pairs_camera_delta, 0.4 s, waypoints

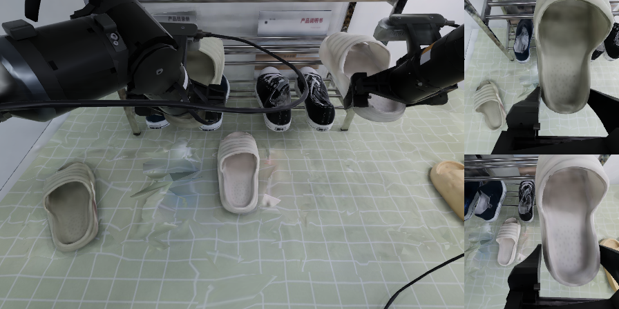R 257 -94 445, -1 14 99, 100 -2 1, 92. L -79 -80 439, 3 8 100, 100 6 -4, 83. Camera 518, 0 -68 -73

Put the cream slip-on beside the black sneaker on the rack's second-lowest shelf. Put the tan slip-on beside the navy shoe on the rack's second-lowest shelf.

R: position x=+0 y=-89 z=+90 rotation rx=+0.9 ry=+0.7 rz=+0.4 grip=-41 | L: position x=+18 y=-91 z=+95 rotation rx=+2.6 ry=-0.9 rz=-1.3 grip=-40
